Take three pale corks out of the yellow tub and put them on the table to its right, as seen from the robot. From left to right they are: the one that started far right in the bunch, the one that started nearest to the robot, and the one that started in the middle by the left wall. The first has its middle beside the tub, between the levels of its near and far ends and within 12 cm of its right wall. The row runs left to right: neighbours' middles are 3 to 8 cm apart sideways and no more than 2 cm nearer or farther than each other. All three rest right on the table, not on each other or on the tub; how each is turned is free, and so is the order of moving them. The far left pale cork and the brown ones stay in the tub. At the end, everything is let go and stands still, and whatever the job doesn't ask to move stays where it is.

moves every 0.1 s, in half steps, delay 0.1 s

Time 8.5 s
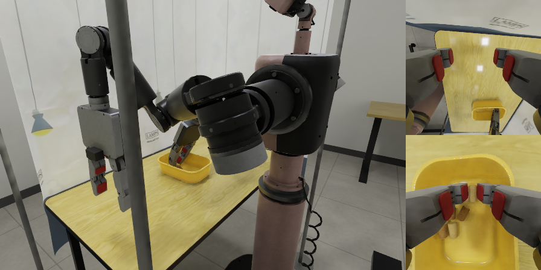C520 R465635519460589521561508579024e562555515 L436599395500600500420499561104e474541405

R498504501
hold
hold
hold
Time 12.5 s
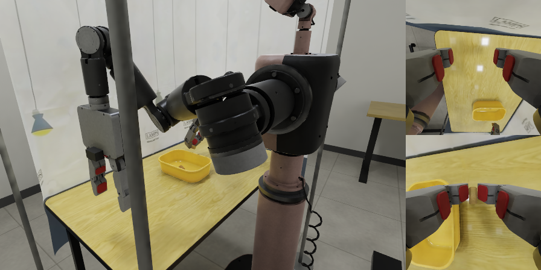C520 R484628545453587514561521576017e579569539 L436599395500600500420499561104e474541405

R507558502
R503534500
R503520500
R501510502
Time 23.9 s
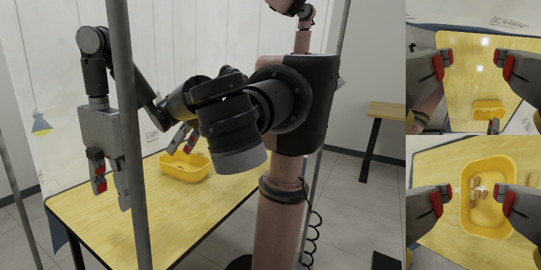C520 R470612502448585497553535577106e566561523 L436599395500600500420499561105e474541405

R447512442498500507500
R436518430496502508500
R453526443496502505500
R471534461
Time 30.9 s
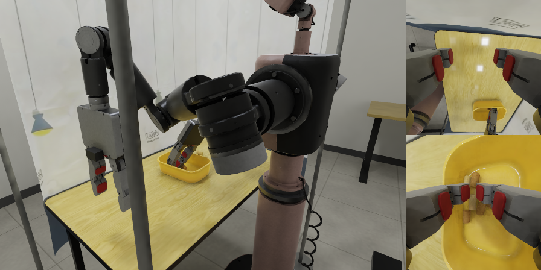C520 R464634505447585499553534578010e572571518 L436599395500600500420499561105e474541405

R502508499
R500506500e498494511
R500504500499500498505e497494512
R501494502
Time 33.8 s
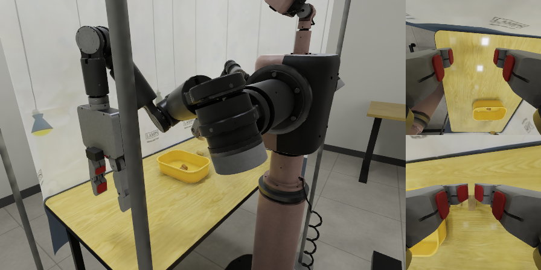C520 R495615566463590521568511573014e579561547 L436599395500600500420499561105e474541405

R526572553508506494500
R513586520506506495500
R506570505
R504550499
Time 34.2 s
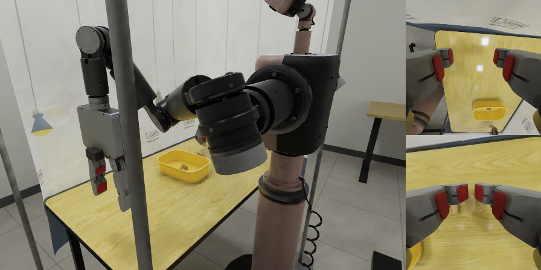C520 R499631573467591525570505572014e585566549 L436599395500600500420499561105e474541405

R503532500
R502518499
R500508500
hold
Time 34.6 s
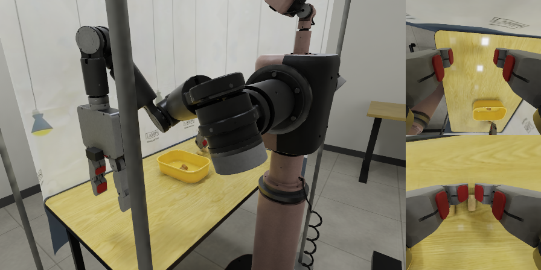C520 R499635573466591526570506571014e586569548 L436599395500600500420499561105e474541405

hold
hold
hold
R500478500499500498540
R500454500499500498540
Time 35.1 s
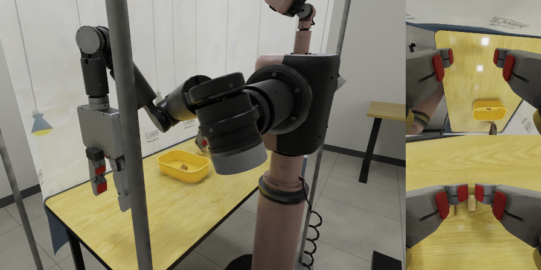C520 R500634573468591525570505571043e585567549 L436599395500600500420499561105e474541405

R498422501500498500540
R497400500500496500540
R489394481500496500532
R481398461499494498516
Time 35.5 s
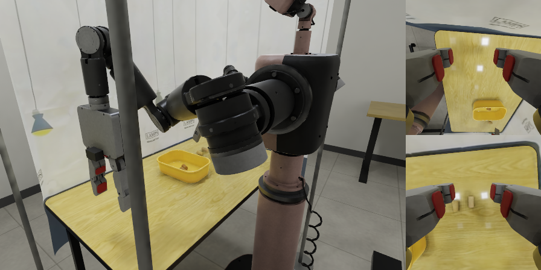C520 R499614572468591525569504572104e579558549 L436599395500600500420499561105e474541405

R476436448
R475472439499496498500
R483492450
R487496470
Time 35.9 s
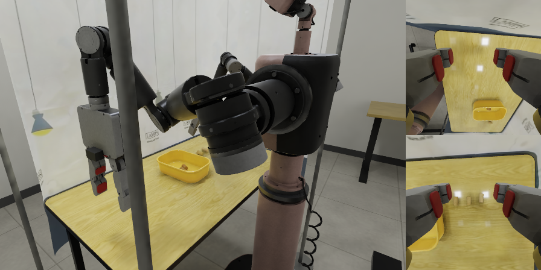C520 R495606560468592522566504575106e572550545 L436599395500600500420499561105e474541405

R495500486
hold
hold
hold
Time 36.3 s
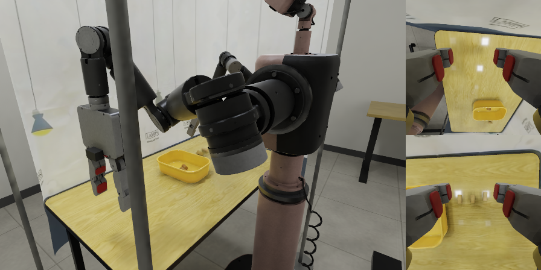C520 R494606559469592522566504575106e570550542 L436599395500600500420499561105e474541405

R499502476503502500500
R499506448
R498510420506500501500
R496512401510502500500
R495518392511500502500
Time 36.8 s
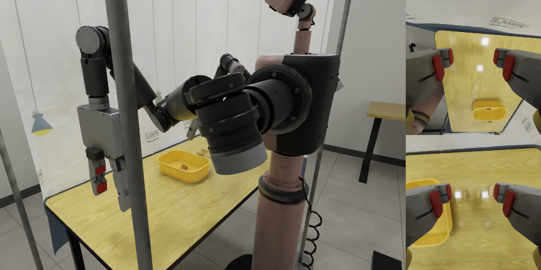C520 R494607543469591528568501573106e567553534 L436599395500600500420499561105e474541405

R496520391511500502500
R500552423507500500500
R500580456
R501578482
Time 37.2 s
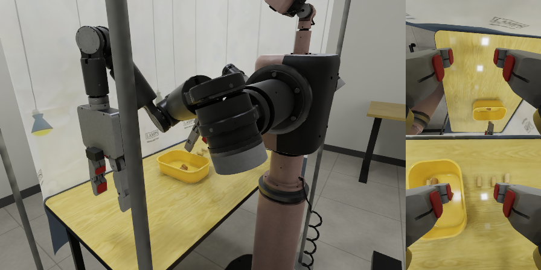C520 R494618526468589533568497573106e565559522 L436599395500600500420499561105e474541405

R502564496e523550478
R503546500e521542477
R505536496
R500528497
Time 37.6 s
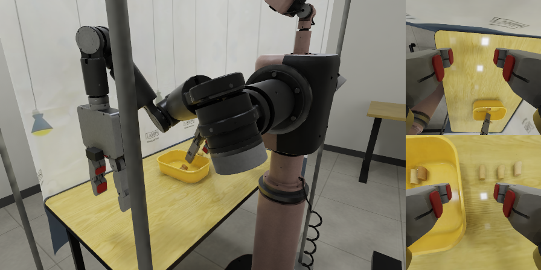C520 R494629526469589533568497573106e569567519 L436599395500600500420499561105e474541405

R499522498
R495512496e505512476
R491504494e501508472
R490504487
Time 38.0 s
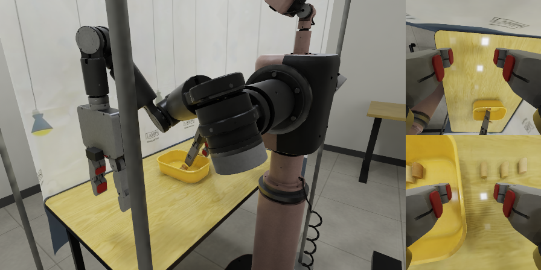C520 R493632526469589533568496573106e570569517 L436599395500600500420499560105e474541405

R488502491
R488500494
R490498493
R490498493e497498480
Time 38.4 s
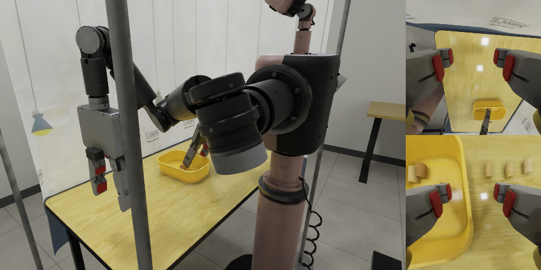C520 R490632524469589534568496573106e569568514 L436599395500600500420499560105e474541405

R487500492e496498478
R490502490
R490500493
R491500494
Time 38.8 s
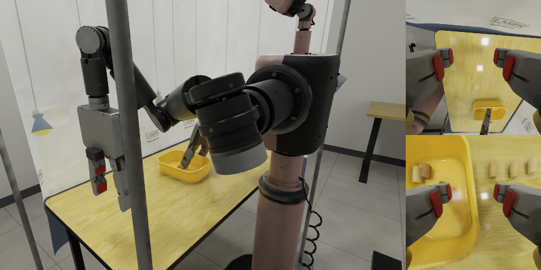C520 R488632522469589533568496573106e568567511 L436599395500600500420499560105e474541405

R491498494
R499488498
R504476502
R500460500
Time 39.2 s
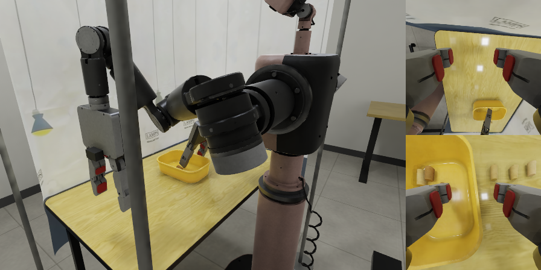C520 R487630522469589534569496573106e566565510 L436599395500600500420499560105e474541405

R499472498e491484504 Le500500500
R497470500
R497440500495498504500
R494418495488494507500
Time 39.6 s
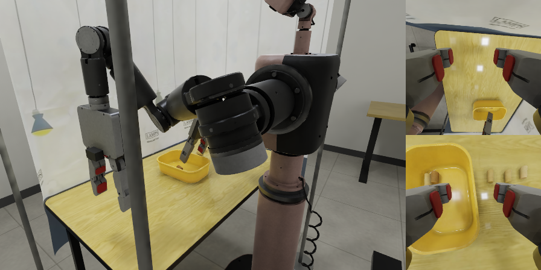C520 R487620522468589532568498573106e565561512 L436599395500600500420499560105e474541405

R476436481480488510500
R460458470475486513500
R468478477483492507500e498482541
R479490485492496503500e496478538
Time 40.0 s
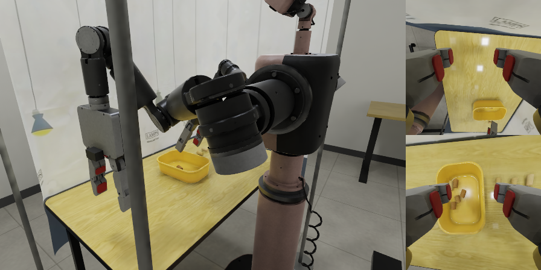C520 R481610516460590515561515578106e563558516 L436599395500600500420499560105e474541405

R492494499
hold
hold
hold
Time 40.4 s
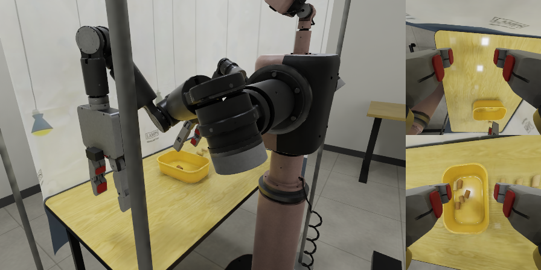C520 R480609516459590514561515578106e563556519 L436599395500600500420499560105e474541405

hold
hold
hold
hold
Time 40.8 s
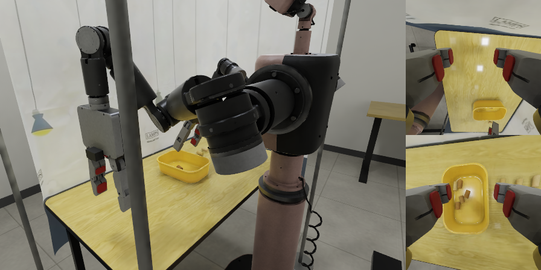C520 R480609516459590514561515578106e563556519 L436599395500600500420499560105e474541405

hold
hold
hold
hold
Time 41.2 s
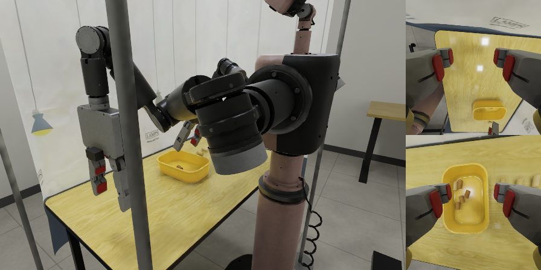C520 R480609516459590514561515578106e563556519 L436599395500600500420499560105e474541405

hold
hold
hold
hold
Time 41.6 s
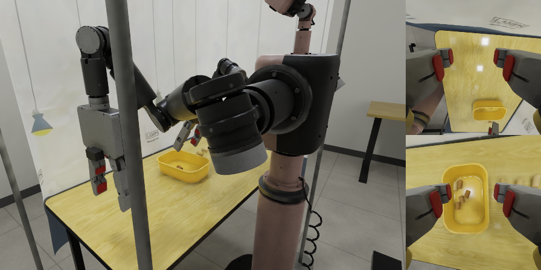C520 R480609516459590514561515578106e563556519 L436599395500600500420499560105e474541405

done
